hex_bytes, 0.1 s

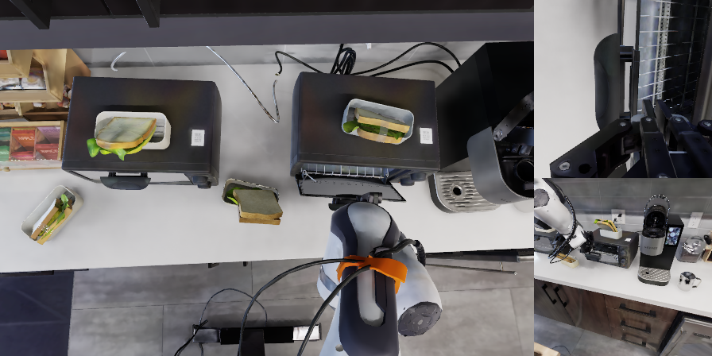R 246 771 114, 3 79 62, 4 -62 79, 9. Camera 963, 3 98 21, 100 -3 0

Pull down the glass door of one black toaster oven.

8038178937F9803802FEA
